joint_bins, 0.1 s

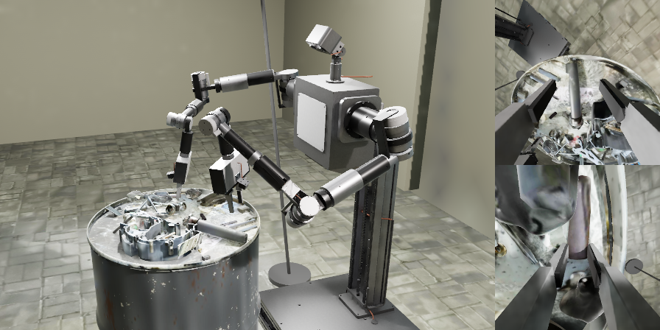R joints -9 74 5 -77 71 89 81, 559 -187 14, 17 -6 -98, -35 -94 0, 20. L joints 18 79 -51 -75 114 -131 -2, 477 268 153, -16 -6 -99, 73 66 -16, 51. Camera 953 1677 824, -32 -88 -34, -94 34 0

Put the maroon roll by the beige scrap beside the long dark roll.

128 128 128 128 128 127 128 0 128 128 128 128 128 128 128 155
